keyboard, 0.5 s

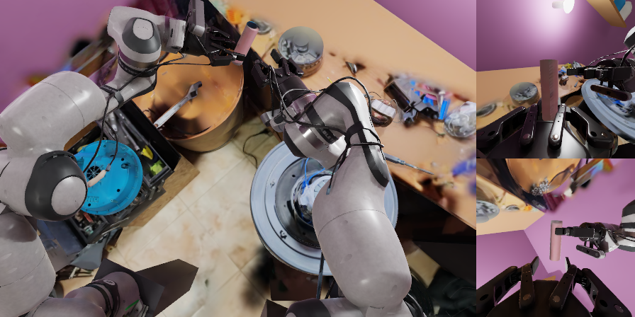R 5 757 466, -49 9 87, -78 -50 -38, 64. L -64 816 512, 89 45 -2, 11 -26 -96, 37. Camera 1283, -8 97 23, 100 9 0

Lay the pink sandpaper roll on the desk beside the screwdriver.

R> a4 r1 w3 i1 e1 j1 x1 L> d2 r3 s1 q1 l1 x37
